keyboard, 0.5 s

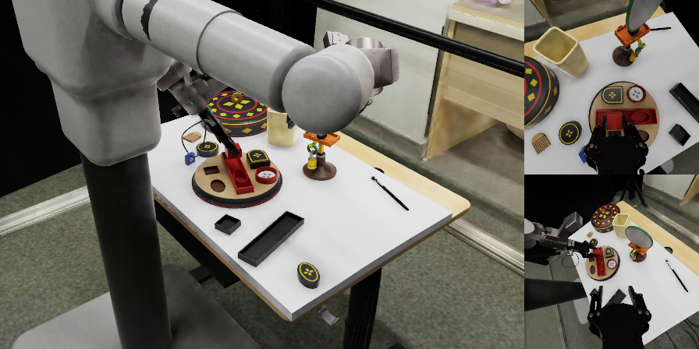R 93 550 1011, -30 75 59, 95 30 10, 59. L -73 701 1186, 52 84 11, 28 -5 -96, 35. Camera 783, 0 55 83, 100 0 0

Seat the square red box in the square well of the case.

R> a28 f13 w29 i19 q5 j2 x5 L> d11 r31 s10 k19 q4 l9 x35
